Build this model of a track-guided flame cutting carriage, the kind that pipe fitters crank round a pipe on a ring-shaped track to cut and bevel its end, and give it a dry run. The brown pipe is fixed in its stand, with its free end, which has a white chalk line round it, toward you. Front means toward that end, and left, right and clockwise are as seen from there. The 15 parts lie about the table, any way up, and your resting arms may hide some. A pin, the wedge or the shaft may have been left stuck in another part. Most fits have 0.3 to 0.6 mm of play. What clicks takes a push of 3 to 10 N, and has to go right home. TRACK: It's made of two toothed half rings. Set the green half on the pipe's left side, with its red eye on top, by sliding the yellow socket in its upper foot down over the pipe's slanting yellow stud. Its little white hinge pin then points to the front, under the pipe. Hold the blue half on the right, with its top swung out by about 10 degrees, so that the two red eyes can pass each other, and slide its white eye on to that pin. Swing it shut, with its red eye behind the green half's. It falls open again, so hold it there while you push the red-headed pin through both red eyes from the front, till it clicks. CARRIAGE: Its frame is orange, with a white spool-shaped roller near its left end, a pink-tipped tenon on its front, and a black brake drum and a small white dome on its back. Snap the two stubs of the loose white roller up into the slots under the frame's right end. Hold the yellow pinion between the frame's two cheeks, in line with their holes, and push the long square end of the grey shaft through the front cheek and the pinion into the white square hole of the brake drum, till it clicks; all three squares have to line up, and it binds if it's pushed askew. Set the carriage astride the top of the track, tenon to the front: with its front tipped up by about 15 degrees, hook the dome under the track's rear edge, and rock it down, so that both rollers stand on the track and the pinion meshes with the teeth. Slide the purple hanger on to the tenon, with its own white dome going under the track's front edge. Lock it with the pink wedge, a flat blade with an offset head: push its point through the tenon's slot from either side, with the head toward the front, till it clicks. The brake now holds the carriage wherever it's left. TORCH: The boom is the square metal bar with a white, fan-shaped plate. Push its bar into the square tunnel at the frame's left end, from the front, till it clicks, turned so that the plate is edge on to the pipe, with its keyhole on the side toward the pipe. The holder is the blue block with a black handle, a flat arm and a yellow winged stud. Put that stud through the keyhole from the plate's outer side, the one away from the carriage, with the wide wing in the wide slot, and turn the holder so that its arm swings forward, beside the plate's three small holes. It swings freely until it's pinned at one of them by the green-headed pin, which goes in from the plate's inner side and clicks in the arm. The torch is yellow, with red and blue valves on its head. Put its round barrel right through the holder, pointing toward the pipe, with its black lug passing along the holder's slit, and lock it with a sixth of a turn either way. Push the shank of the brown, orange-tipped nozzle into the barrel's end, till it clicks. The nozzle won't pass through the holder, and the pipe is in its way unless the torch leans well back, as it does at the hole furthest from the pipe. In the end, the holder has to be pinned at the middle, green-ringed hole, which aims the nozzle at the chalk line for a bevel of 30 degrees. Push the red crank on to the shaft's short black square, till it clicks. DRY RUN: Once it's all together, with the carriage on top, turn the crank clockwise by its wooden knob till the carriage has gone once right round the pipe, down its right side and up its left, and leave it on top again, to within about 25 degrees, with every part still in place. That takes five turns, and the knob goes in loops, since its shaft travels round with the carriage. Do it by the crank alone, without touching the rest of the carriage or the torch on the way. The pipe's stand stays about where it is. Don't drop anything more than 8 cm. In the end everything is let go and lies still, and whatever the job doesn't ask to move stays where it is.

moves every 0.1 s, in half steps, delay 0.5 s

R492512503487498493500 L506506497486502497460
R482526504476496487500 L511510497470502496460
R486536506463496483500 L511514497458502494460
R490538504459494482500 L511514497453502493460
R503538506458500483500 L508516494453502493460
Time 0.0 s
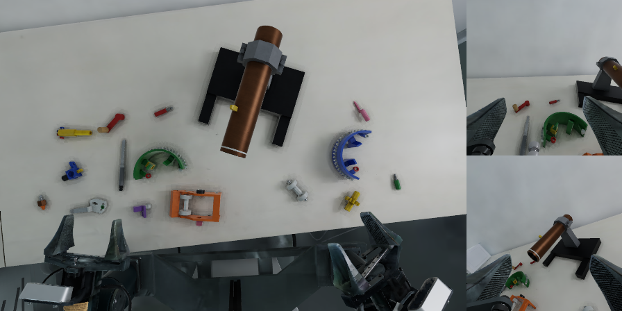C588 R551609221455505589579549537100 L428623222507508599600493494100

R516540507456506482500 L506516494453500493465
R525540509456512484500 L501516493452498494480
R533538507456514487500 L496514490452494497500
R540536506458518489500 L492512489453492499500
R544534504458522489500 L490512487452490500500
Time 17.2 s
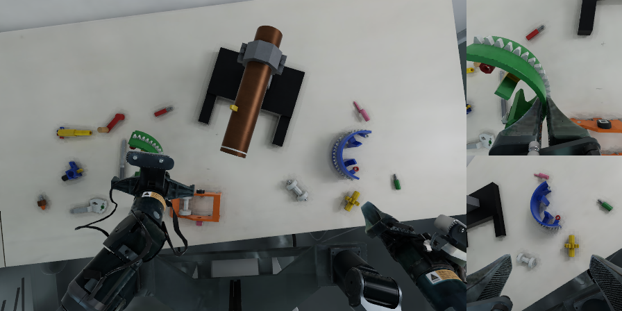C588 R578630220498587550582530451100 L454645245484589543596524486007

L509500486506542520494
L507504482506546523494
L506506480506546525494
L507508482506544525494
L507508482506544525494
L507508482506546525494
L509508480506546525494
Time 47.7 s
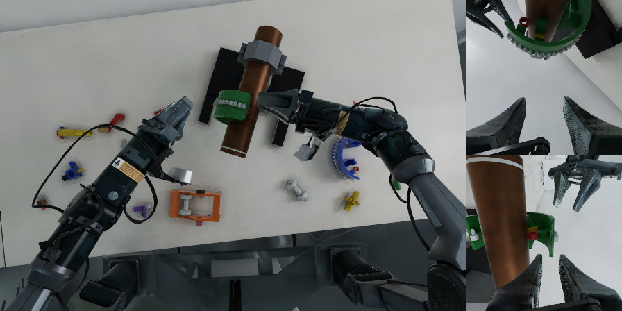C588 R511617279405514529486401504022 L476612278555531578445583506050

R504492510490512507513
R510486518482524516513
R517484528476534521507
R521486535475540523500
R525490534475540523500
R528494531473540521500
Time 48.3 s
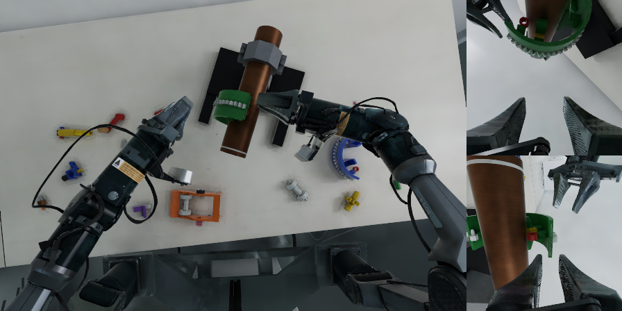C588 R511616279405514528486401504026 L476612278555531578445583506050

R531498528472540523500
R534502525472538523500
R538508521472538523500
R540512520470538521500
R542518514470538521500
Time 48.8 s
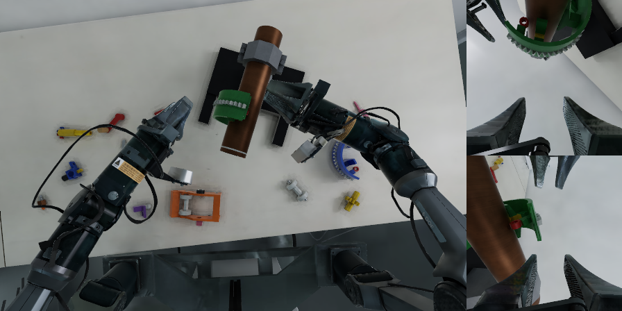C588 R515613284412507548503402520035 L476612278555531578445583506050

R544522513470536521500
R547526507469536523500
R548528506469536523500
R551532500469536523500
R551536497469536523500
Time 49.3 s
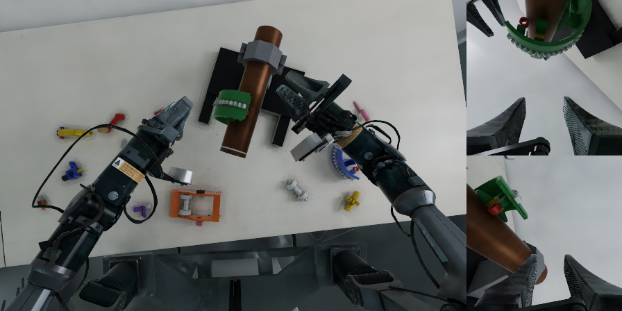C588 R524614288427505568526410534035 L476612278555531578445583506050

R551540492469536523500
R551542486469534523500
R552544482469534523500
R551548477467534521500
R550550473467534521500
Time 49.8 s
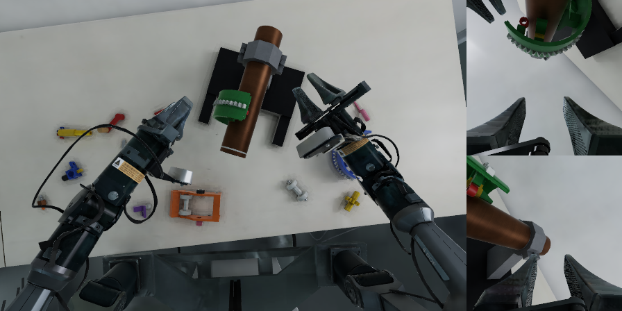C588 R535619289446511583549424542035 L476612278555531578445583506050

R551552469469534523500
R550554465469534523500
R548556460469534523500
R547558453469534523500
R545560449469534523500
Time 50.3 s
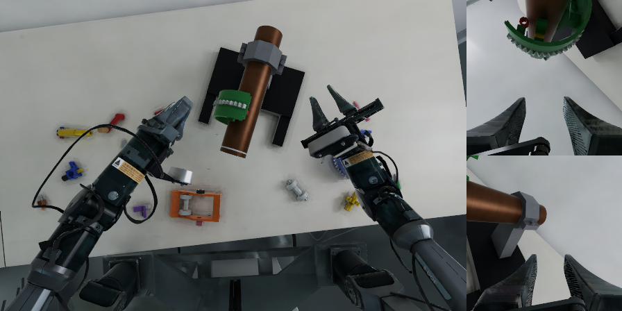C588 R547627286465522591571442541035 L476612278555531578445583506050

R544560445469534523500
R542560443470534521500
R526542460479522516500
R523540458479522516500
R526544449477524517500
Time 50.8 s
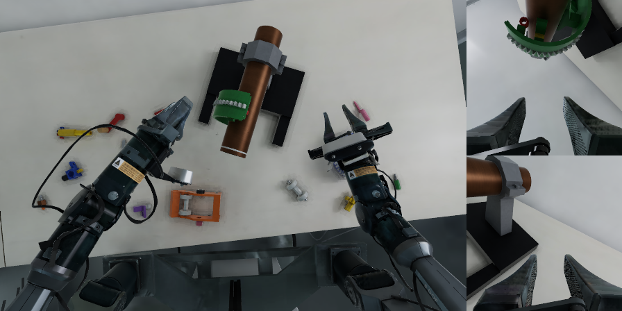C588 R558637278484537592588463530035 L476612278555531578445583506050

R518538456482520513500
R517540455480520514500
R514536458482518513500
R514536458482518513500
R509528466484512510500
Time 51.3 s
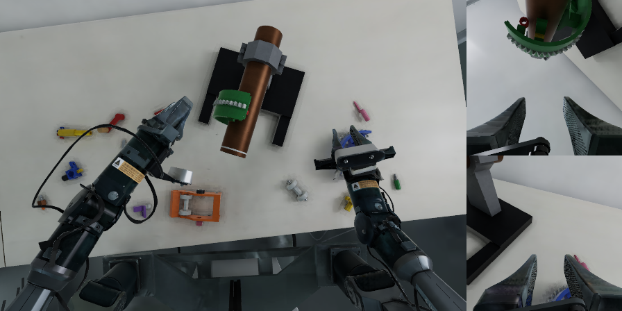C588 R567646268498550587597479515035 L476612278555531578445583506050

R506524469487510507500
R503522472489508506500
R503522475489506506500
R501518479490506507500
R500516480492504506500
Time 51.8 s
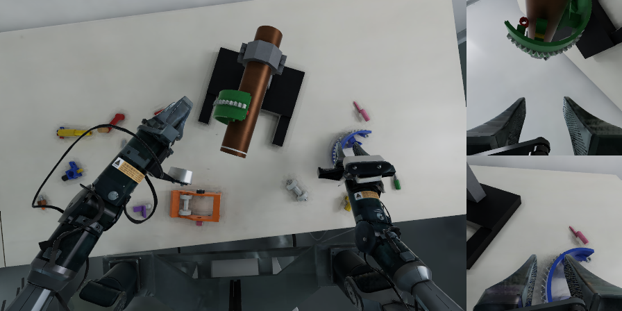C588 R572653259506559580599489501035 L476612278555531578445583506050

R500516480492504506500
R500516480490504504500
R501516482492504503500
R500514486493502501500
R499510490
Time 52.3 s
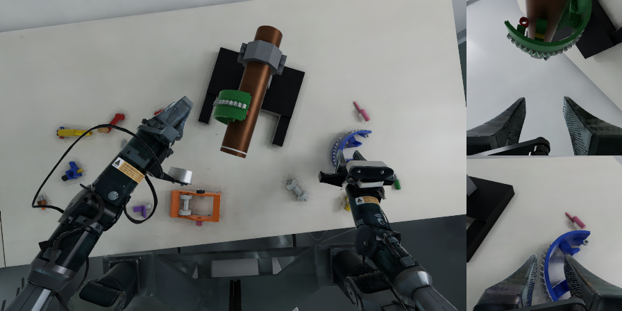C588 R573656255508563577600494495036 L476612278555531578445583506050

R494506494
R494506494
R494506494
R493506496
R494506497
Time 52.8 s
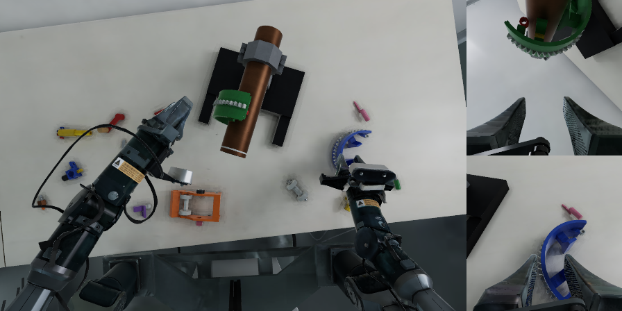C588 R575658252510566575599496490036 L476612278555531578445583506050

R496504499
hold
hold
hold
hold
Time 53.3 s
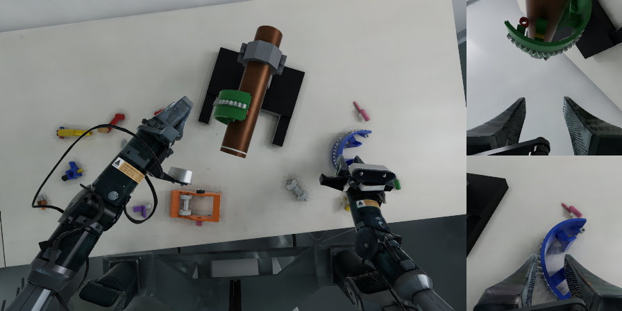C588 R575658251510567574599496490036 L476612278555531578445583506050

R494510511503498503500
R489516520504498504500
R490512521506498506500
R497508523506500503500
R501506524
R504502524
